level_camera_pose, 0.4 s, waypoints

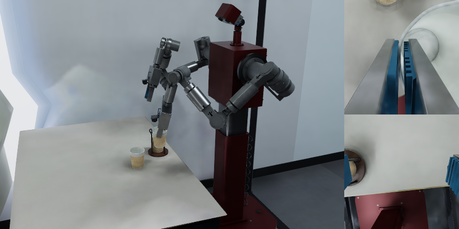R -127 615 1950, -26 95 -16, -20 11 97, 74. L -58 685 1619, -23 95 23, 3 -23 97, 4. Camera 857, 0 34 94, 100 0 0
R468654738474595484480511597074 L485671655477595523503477597004

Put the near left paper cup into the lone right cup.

R469654737474595484480511597074 L484659666477595521503479598001
